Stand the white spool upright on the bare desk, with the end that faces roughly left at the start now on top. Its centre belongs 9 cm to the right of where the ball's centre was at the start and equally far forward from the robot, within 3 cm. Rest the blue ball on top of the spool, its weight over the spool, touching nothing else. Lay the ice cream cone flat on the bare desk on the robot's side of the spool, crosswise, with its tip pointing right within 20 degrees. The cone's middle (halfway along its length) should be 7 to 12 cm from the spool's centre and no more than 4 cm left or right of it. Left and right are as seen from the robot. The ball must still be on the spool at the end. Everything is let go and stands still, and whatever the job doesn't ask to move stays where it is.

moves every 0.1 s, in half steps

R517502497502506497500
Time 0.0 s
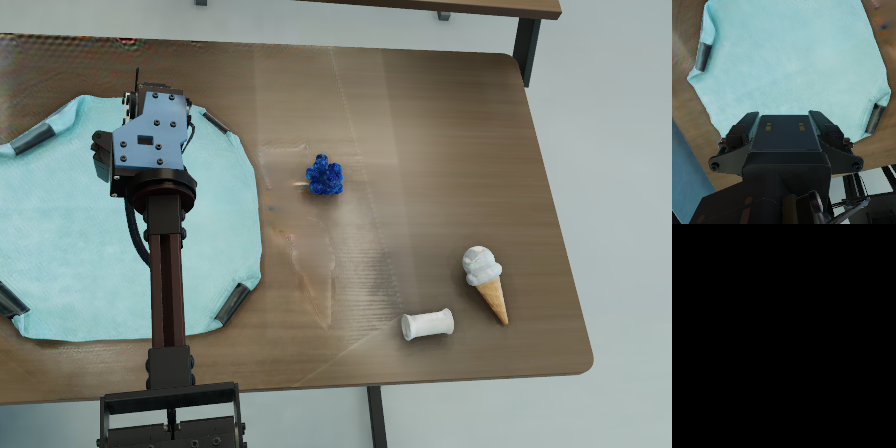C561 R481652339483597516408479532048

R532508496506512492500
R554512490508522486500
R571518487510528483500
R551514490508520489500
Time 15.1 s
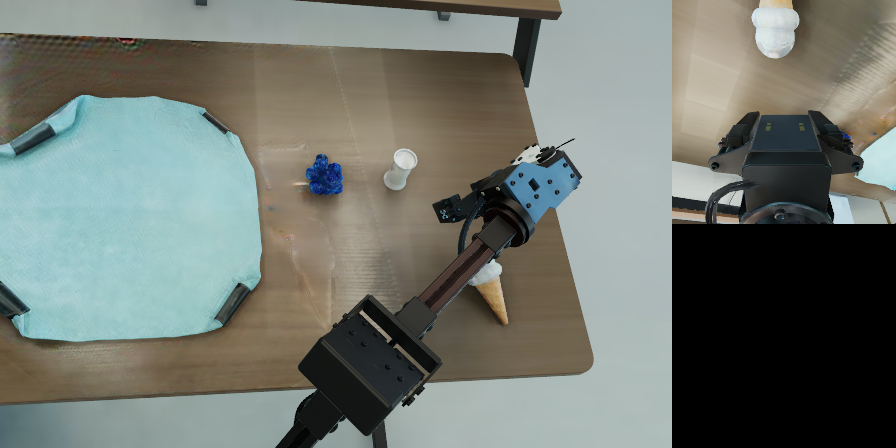C561 R570665350480594526584503553047

R534518463488506489500
R532522462488504489500
R535530458485504487500
R525524469489504492500
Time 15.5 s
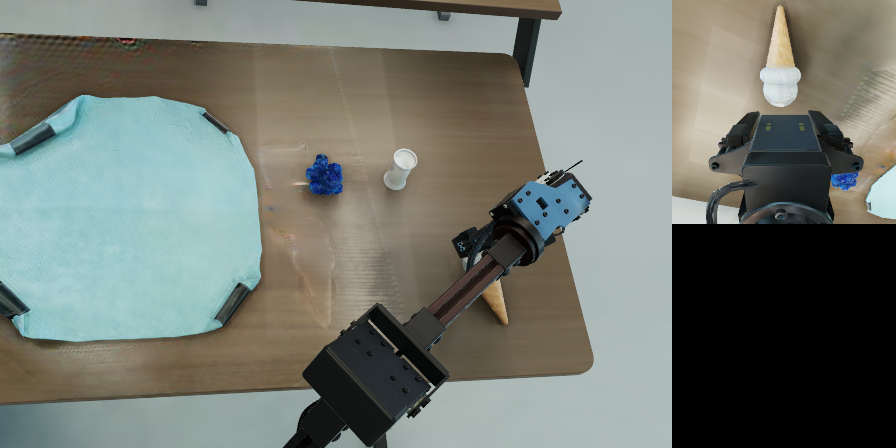C561 R577670342488598517587502549047

R514532483494502495500
R509540491
R504538495497498498500
R501534496
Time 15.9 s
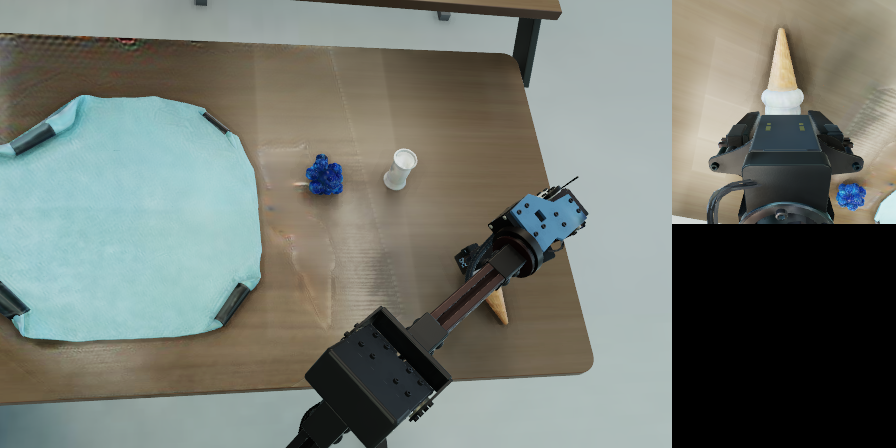C561 R578674340491599514588501548047

R501534498
R500530500
R502526501
R500526500499498502500
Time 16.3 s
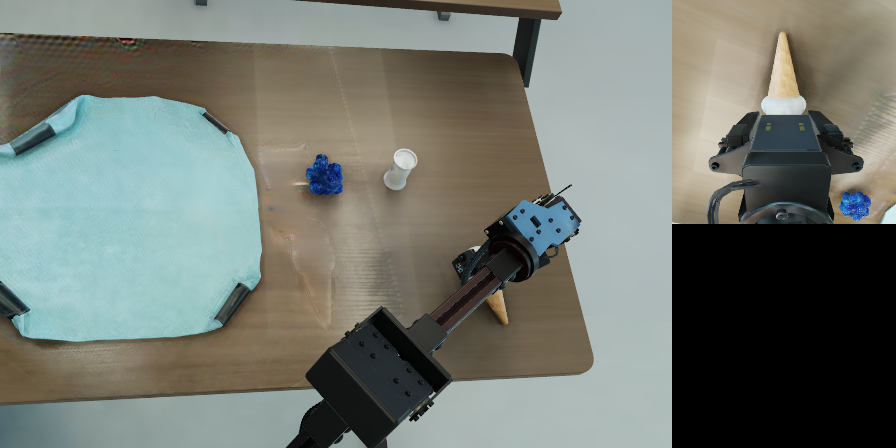C561 R579678340492599514588501547047

R500524500
R500524500
R500524500
R500522500
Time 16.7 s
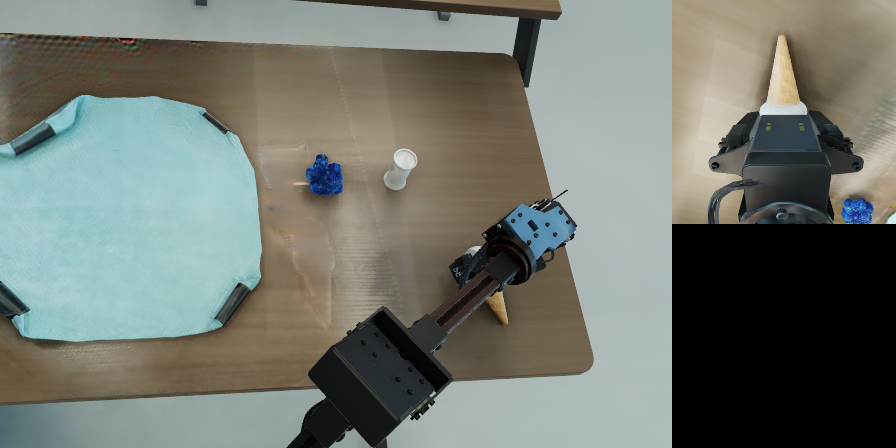C561 R579680339491599514588501547047

R500516500
R500512500
R499510502
R500510503
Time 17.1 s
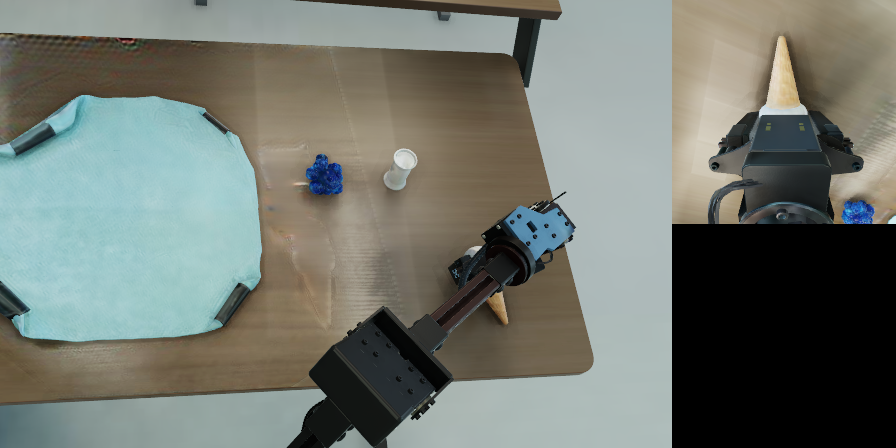C561 R579681339491599514588501548047

R499510502
R500508500
R500506500
hold
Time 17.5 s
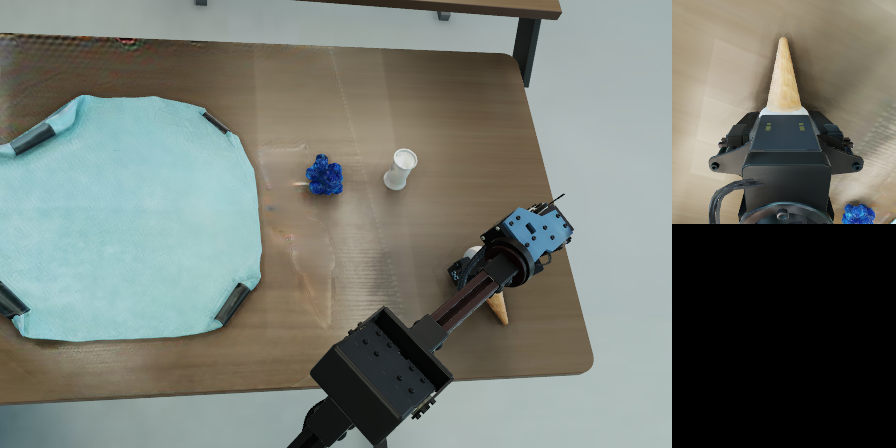C561 R579682339491599514588501548047

hold
hold
hold
R499500502498500499477
R500500500498500499477
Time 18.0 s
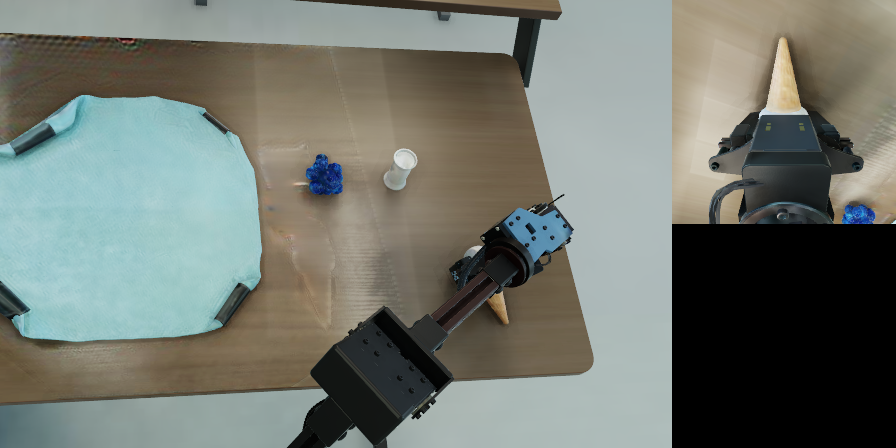C561 R579682339491599514588501548042

R499498502500500500483
R499500502500500500484
R499500502500500500484
R500500500500500500484
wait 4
R495476504500494500490
R487452508501486498490
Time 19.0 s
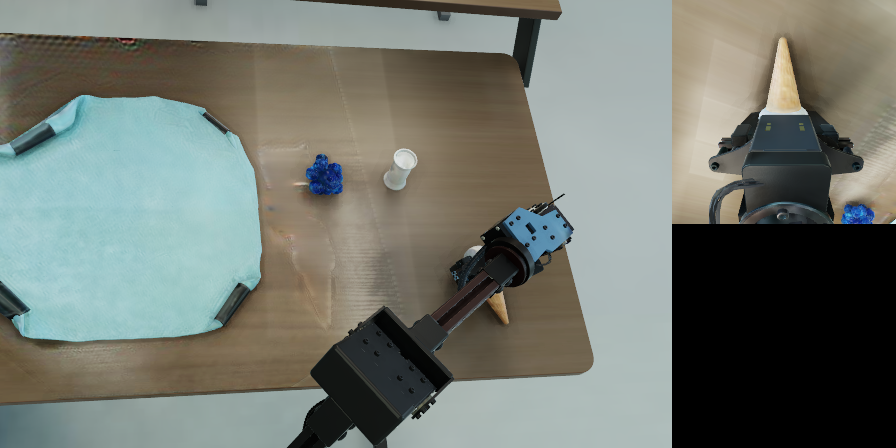C561 R579681339490599513587502549041

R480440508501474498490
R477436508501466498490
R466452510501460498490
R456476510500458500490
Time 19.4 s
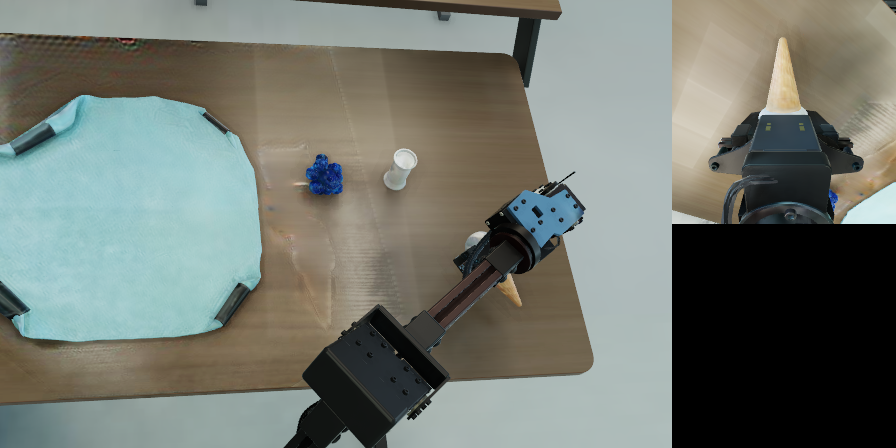C561 R576673340489599512574500567041

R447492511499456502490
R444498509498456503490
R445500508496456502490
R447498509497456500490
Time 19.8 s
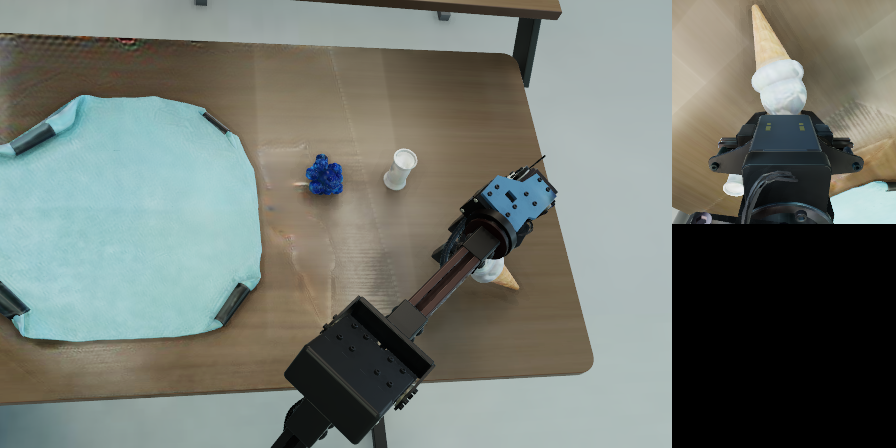C561 R567673342486599508551501586029

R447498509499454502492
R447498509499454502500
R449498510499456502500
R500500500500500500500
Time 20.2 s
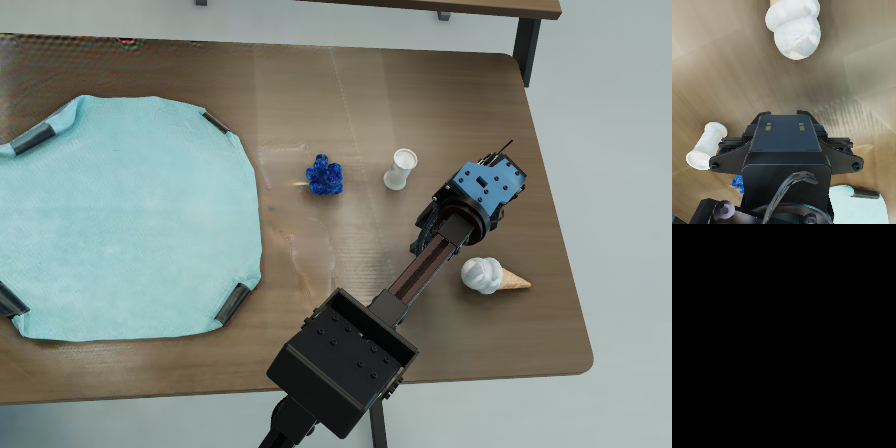C561 R560674344484599504527500596025

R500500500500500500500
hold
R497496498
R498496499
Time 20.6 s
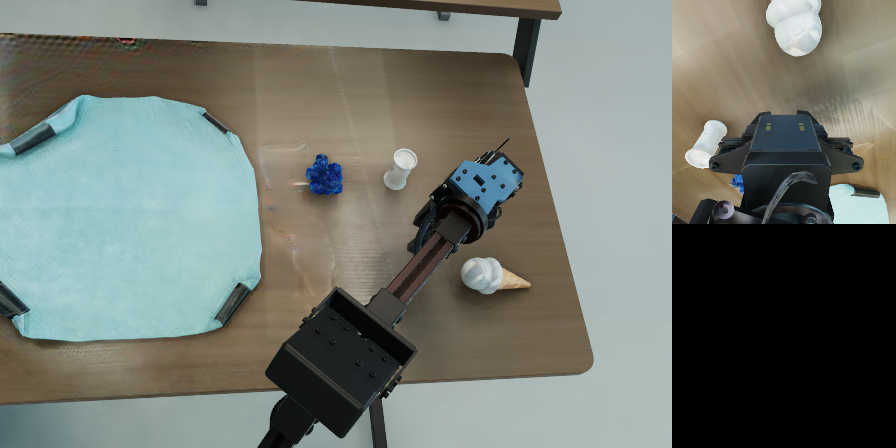C561 R559674344484599504527500596025

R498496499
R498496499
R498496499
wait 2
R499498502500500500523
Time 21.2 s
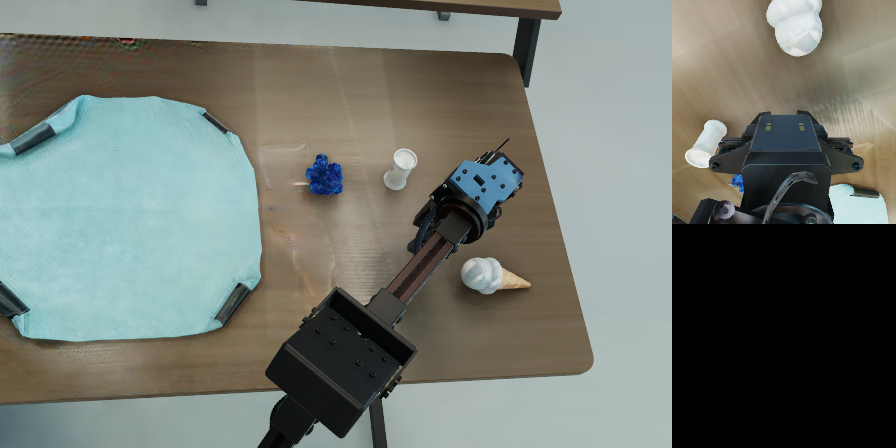C561 R559674344484599504527500596029

R499500502500500500523
R498500499500500500514
hold
hold
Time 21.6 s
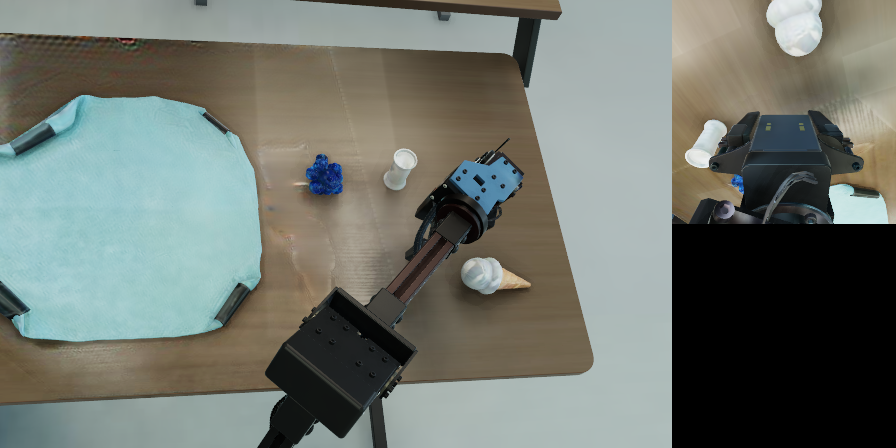C561 R559674344484599504527500596047

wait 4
R513500495498496499500
R524498490498490496500
R547498479495482489500
R569492473496478485500
